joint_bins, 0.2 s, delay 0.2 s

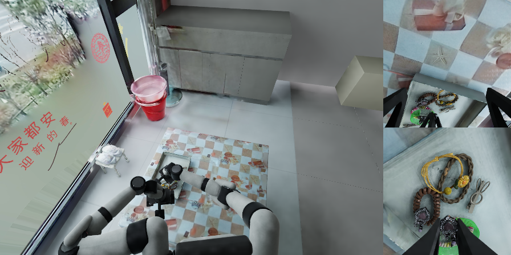R joints -37 -12 -56 -63 -54 18 -80, 478 166 56, 5 7 -100, 78 62 8, 19. L joints -24 80 -32 -138 -36 -46 -77, 309 196 148, 2 4 -100, -2 100 4, 89. Camera -87 42 1148, 67 -3 -74, -9 -100 -3

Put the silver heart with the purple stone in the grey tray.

129 127 128 132 128 127 131 0 128 128 128 128 128 128 128 253
